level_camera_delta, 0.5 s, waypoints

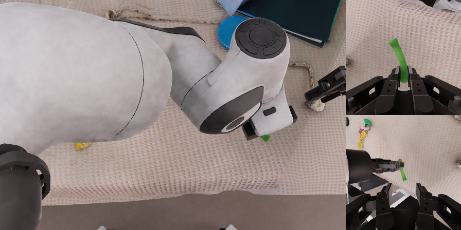R 279 640 243, -55 82 -15, 79 57 22, 42. L 168 758 234, 15 99 -4, -93 13 -34, 12. Camera 844, 0 95 30, 100 0 0

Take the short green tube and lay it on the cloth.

R500500500500500500501 L547427534519524457488
